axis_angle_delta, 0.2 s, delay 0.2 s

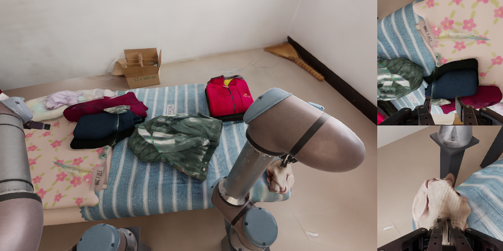R 285 -525 47, -41 27 -87, 55 83 0, 9. L 403 521 338, 45 -34 -83, 36 92 -18, 45. Camera -107 -31 901, 63 -4 -78, -8 -100 -2

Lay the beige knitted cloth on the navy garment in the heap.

right position: 0.4 1.0 2.3; rotation: -0.09 0.05 -0.99 0.6; gripper: 0.0
left position: 0.0 0.0 0.0; gripper: 4.5
